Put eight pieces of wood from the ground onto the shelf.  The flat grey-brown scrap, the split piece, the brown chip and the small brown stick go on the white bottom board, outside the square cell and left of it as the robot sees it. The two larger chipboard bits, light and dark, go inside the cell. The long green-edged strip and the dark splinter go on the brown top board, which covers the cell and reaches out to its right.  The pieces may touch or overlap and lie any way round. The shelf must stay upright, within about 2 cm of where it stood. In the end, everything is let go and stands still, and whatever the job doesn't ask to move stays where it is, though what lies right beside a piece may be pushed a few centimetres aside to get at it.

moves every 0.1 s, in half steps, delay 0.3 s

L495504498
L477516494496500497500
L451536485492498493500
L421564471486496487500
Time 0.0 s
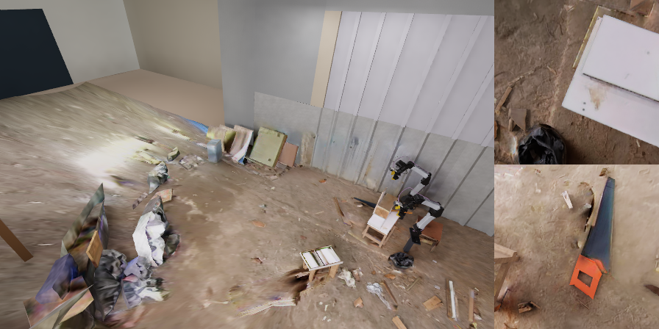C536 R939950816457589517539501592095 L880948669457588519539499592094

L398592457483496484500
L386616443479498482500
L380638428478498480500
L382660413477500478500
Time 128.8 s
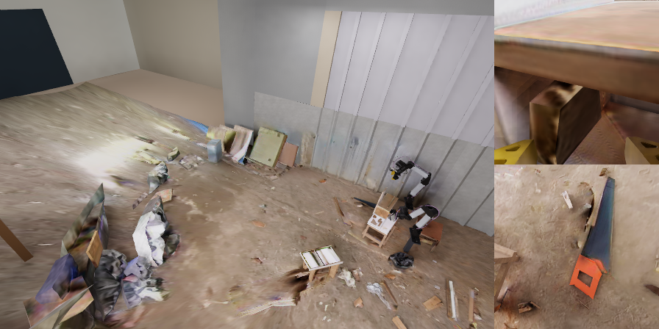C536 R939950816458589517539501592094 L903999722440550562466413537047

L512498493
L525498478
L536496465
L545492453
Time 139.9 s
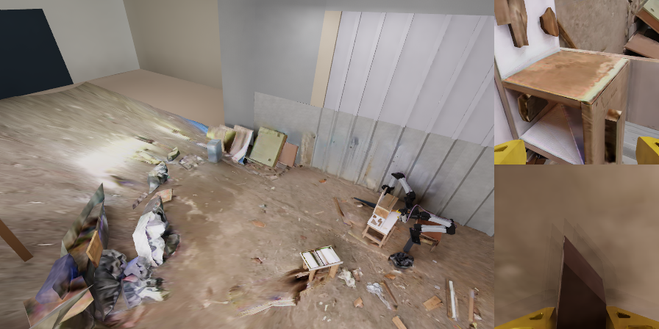C536 R992999863529594516442504581025 L904980690440549563468413537059

R502472492
R506488481492500498490
R504486486
R504486491
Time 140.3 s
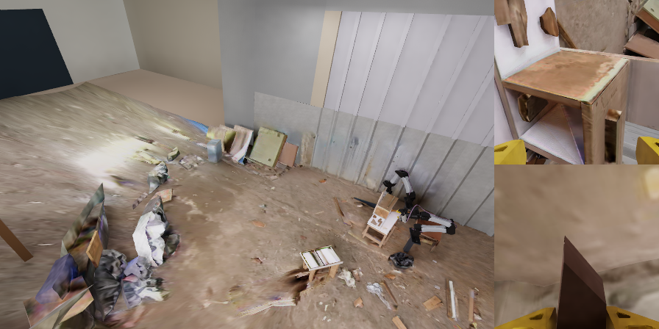C536 R991999868528594522442498582025 L904980690440549563468413537059

R503486496
R500484504
R498484510
R497486511
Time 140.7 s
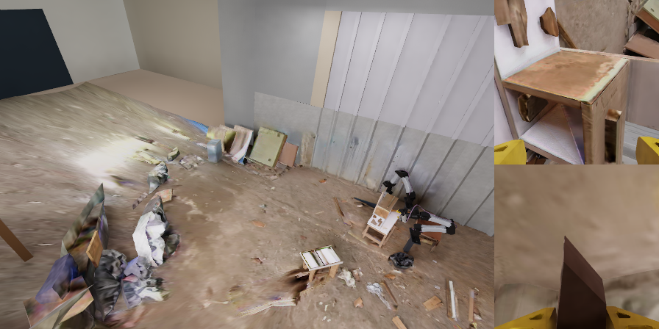C536 R992999865529594518442502582025 L904980690440549563468413537059

R499494507
hold
hold
hold
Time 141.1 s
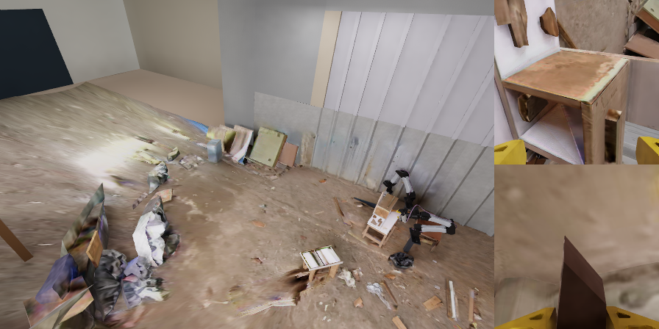C536 R991999866528594519442501582025 L904980690440549563468413537059

R488490490
R477476483
R454448468498498501490
R432426461499496503490
R414408453498496505490
R410402441496498505490
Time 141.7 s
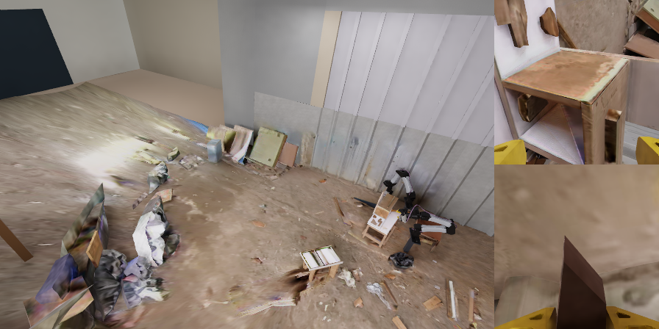C536 R991999864529594518442502582025 L904980690440549563468413537059

R413402430493502504490
R418406421490502503490
R421408415489504501490
R423406414487504500490
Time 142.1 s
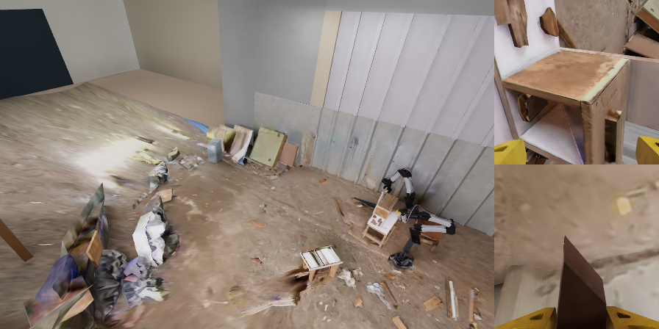C536 R979999860526594521438499578025 L904980690440549563468413537059

R426404415489504501490
R427398418489504501490
R441396409489506501490
R451396404489506501490
